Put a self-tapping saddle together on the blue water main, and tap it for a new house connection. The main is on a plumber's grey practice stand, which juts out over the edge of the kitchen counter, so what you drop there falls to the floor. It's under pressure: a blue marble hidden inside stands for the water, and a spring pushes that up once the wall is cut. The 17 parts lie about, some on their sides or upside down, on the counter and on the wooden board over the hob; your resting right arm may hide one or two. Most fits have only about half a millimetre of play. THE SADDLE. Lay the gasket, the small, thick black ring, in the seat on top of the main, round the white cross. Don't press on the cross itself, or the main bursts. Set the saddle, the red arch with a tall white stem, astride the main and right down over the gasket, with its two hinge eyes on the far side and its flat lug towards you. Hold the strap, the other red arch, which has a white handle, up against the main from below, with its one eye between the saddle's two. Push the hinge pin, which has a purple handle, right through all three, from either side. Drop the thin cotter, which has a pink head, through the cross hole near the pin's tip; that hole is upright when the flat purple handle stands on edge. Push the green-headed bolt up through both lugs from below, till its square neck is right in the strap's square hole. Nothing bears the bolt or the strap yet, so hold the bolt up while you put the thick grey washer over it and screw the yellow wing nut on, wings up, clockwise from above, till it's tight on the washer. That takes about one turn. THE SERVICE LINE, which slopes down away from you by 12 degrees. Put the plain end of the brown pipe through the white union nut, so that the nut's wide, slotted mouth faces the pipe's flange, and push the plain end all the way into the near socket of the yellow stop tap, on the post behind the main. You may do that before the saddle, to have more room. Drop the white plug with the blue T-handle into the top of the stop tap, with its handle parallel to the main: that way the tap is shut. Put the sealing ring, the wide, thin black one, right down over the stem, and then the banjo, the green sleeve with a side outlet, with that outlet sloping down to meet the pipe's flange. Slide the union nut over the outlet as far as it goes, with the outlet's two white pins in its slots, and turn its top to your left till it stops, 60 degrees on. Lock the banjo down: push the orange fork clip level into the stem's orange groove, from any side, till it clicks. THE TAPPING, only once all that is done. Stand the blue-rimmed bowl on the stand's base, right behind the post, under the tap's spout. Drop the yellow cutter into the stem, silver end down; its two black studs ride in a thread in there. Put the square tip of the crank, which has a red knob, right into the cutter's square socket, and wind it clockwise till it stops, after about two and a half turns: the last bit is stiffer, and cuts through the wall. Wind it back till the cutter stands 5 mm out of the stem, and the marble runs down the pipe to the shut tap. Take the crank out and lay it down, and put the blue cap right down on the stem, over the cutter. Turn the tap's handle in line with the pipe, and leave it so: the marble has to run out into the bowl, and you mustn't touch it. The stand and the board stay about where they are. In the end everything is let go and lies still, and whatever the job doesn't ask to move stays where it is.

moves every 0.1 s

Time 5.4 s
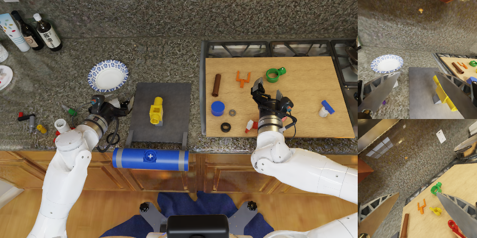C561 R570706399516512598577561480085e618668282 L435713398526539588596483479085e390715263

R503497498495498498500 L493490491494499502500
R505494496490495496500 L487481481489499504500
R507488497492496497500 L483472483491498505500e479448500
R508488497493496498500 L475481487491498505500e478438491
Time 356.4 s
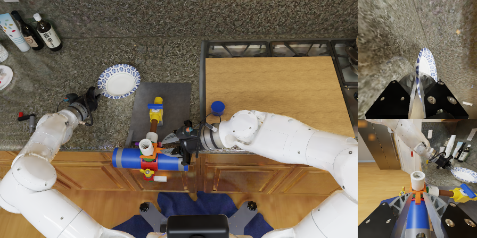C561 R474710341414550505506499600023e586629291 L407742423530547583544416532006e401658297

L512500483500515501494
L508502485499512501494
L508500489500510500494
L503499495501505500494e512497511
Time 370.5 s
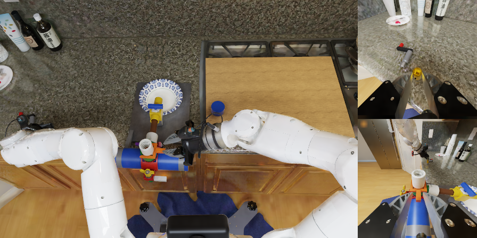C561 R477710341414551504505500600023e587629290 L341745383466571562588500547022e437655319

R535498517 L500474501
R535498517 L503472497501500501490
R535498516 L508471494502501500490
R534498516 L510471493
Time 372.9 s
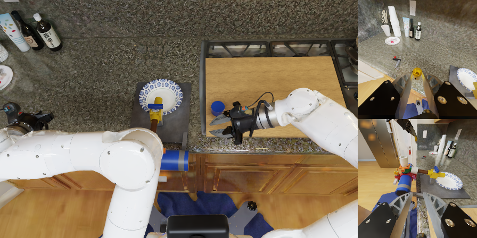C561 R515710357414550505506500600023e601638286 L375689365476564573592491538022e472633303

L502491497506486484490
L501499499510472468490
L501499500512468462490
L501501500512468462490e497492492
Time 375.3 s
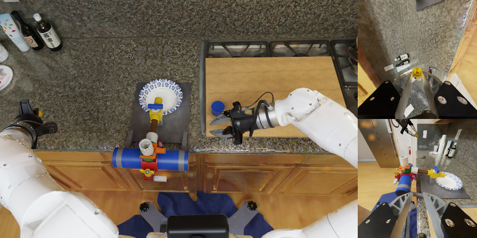C561 R515710357414550505506500600023e601638286 L375687365476562574503577436022e455611261

L500503498511468461490
L500501499511467461490
L517499497504485475490
L533499493497504488490e492499477
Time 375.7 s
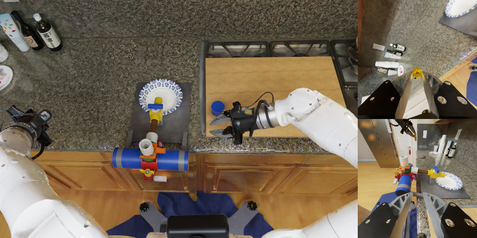C561 R515710357414550505506500600023e601638286 L379688363480566572555569452022e452610258

L534497493496508492490e492500477
L534496493496508492490
L536497493495508492490
L533497494496508493490
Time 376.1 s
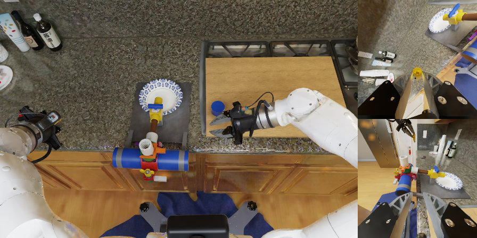C561 R515710357414550505506500600023e601638286 L394688359497573569557558441022e450610251

L533497493496508493490
L535498492495508491490e488502486
L534497493495507492490e486502487
L534496493496508492490
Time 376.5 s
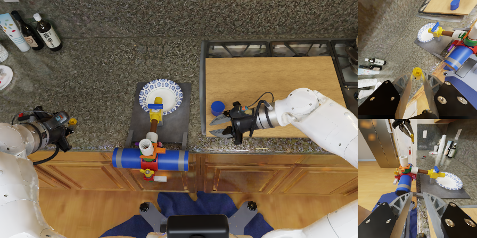C561 R515710357414550505506500600023e601638286 L408688356513577562556546431022e446611247

L536497493496509492490
L533498493496508493490
L534498493495508493490
L535498492495508492490
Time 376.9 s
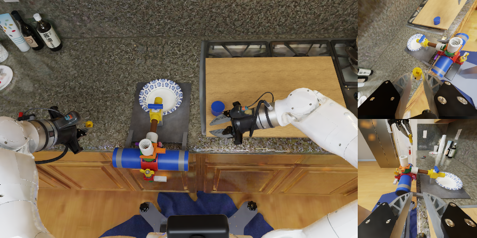C561 R515710357414550505506500600023e601638286 L422688352529579554552535422022e443611245

L534498492495507492490e484503495
L534499491495508492490e482504495
L536497492496509492490
L534498493496508492490
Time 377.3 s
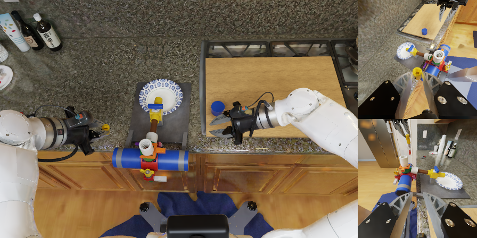C561 R515710357414550505506500600023e601638286 L436688349544578545547523415022e438612245

L534499492495508492490
L535500491494508492490
L534499491495508492490e482505502
L530500492496507493490e480506501
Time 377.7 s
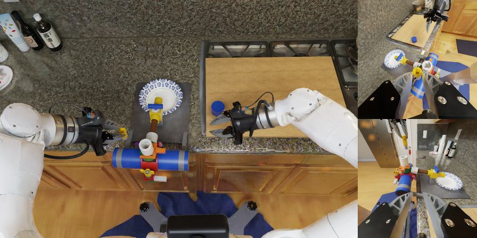C561 R515710357414550505506500600023e601638286 L450688345557575533540511409022e433613247

L527499493497506494490
L523499494497505495490
L517500495497504496490
L513500496498503497490e487504502
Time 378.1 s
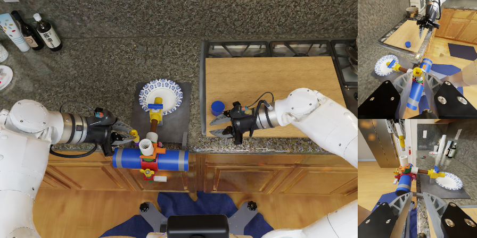C561 R515710357414550505506500600023e601638286 L458688343564572527534504406022e430614248

L510500498499502498490e486505500
L508501498500502498490
L507503498499502499490
L506505498499502499490
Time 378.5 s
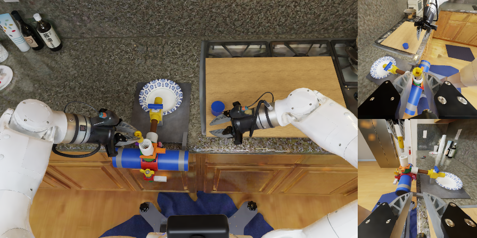C561 R515710357414550505506500600023e601638286 L461689343566571524532502405022e426616249

L506505499
L506505499499501498490
L505503499e490504500
L502502499e491504498
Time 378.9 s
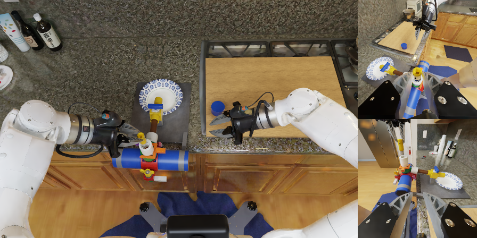C561 R515710357414550505506500600023e601638286 L463691342567570522531500405022e424616250

hold
hold
hold
L500499501501502501490
L500500502
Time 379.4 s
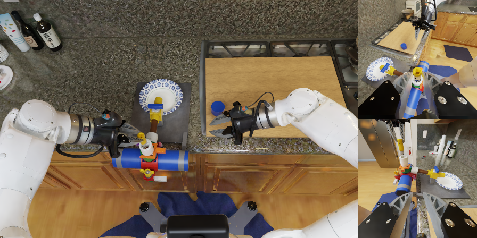C561 R515710357414550505506500600023e601638286 L463691342567571522530501405022e423617250

L500500502
hold
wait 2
L500503501
L500506501
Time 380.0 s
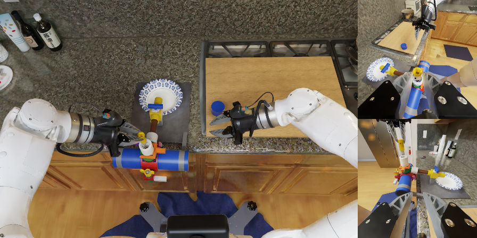C561 R515710357414550505506500600023e601638286 L463692343567571522529502404022e423617250

L500509500
L500510499
L499511499
L499511499e491504501
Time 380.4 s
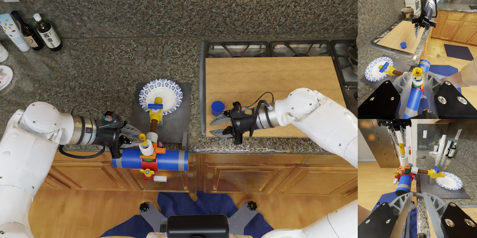C561 R515710357414550505506500600023e601638286 L463696343567571522529502404022e422617251

L499511499e490505501
L501509500
L501508500
L501509499
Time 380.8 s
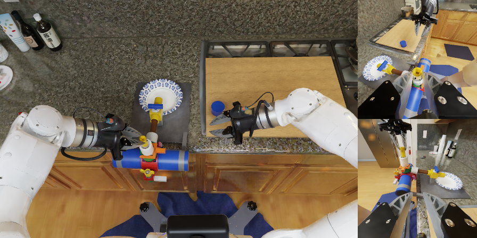C561 R515710357414550505506500600023e601638286 L463699343567571522529502404022e420618252

L500507499
L500507499
L500508500
L499508499
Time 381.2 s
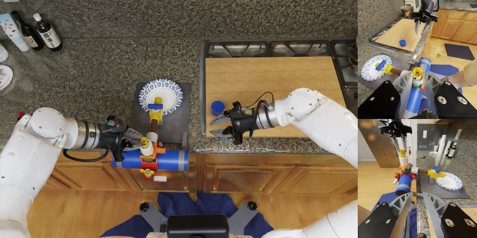C561 R515710357414550505506500600023e601638286 L463702343567571522529502404022e419619252

L499505499
L499502499
hold
hold
L499501500500500500514
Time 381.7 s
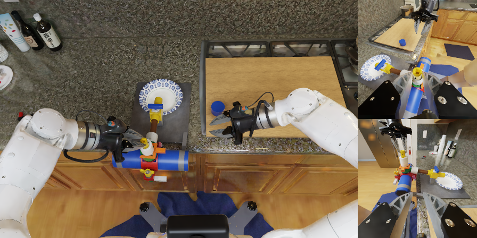C561 R515710357414550505506500600023e601638286 L463702343567571522529502404022e419619253

L499501500500500500510
L500501500500500500508
hold
hold
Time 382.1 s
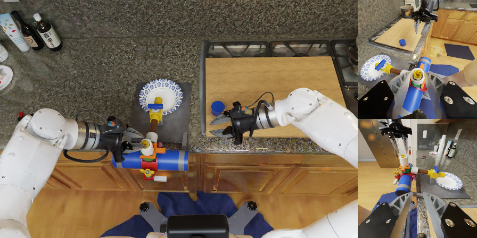C561 R515710357414550505506500600023e601638286 L463702343567571522529502404032e419619252

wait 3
L496496499
L492492497
L483483496
L477477495
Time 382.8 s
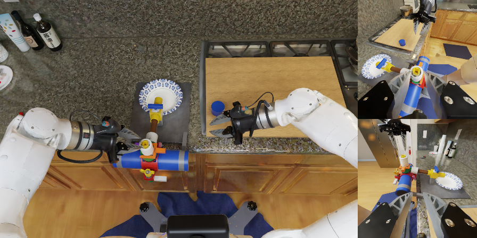C561 R515710357414550505506500600023e601638286 L459698341568571521528501404032e419619251

L484484499
L494494501
hold
hold
L487504505500496499507
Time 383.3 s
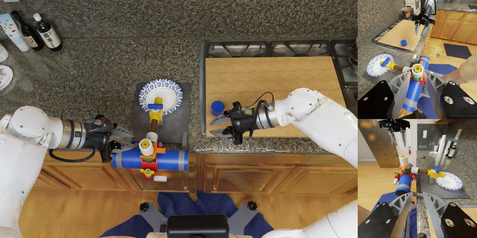C561 R515710357414550505506500600023e601638286 L455696341567571522530502405033e418620249

L474510510501491499507
L466513513501489499500
L480508507501494499500e489507497
L479508508501493499500e487508496
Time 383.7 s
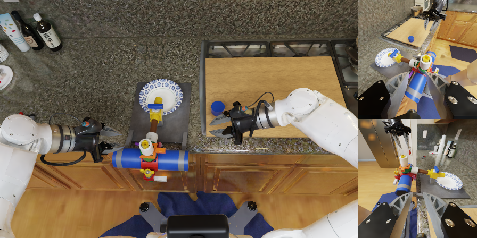C561 R515710357414550505506500600023e601638286 L445700345565569531540502409038e415622249

L474509511502491498500
L467513513501489498500
L479507508501493499500
L479508508501493499500
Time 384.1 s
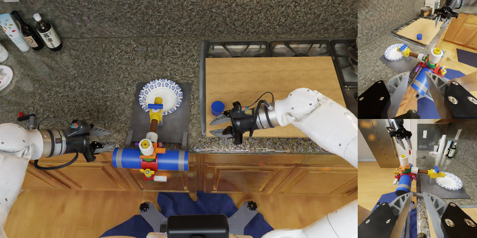C561 R515710357414550505506500600023e601638286 L435704349562567539551503414038e411624248

L473510511501491499500
L467513513501490499500
L479508508501494499500e490508499
L479509507501493499500e489509497
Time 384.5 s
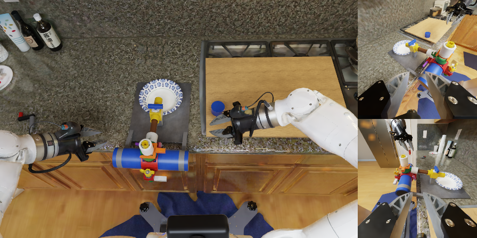C561 R515710357414550505506500600023e601638286 L425709352559566547560503420038e407627248

L473509511502491499500
L466513513501489499500
L478508508501493499500
L479508507501493499500
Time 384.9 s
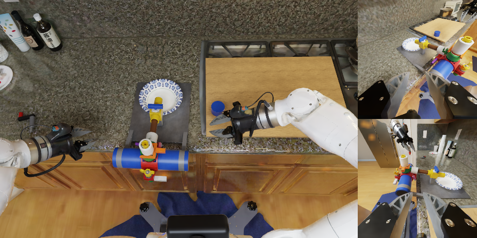C561 R515710357414550505506500600023e601638286 L415713356554564555569504428038e404630248

L473510511502491499500
L467513513501490498500
L479508507500494499500
L478508508501493499500e491509499
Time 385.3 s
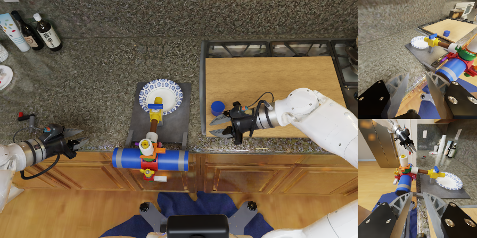C561 R515710357414550505506500600023e601638286 L405717360549562561577503436038e401633250

L472510511502491499500e489512499
L466513512501489499500
L478506508501493499500
L479508507501494499500
